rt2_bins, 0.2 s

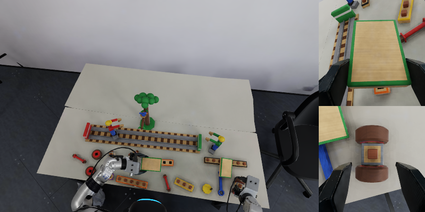R 201 -410 74, 48 -15 -86, -29 -96 0, 52. L 268 51 115, 20 -85 -49, -91 3 -42, 64. Camera 49 -21 1073, 49 3 -87, 9 -100 1

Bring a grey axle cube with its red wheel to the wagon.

0 128 128 128 128 128 128 94 128 128 128 128 128 128 185
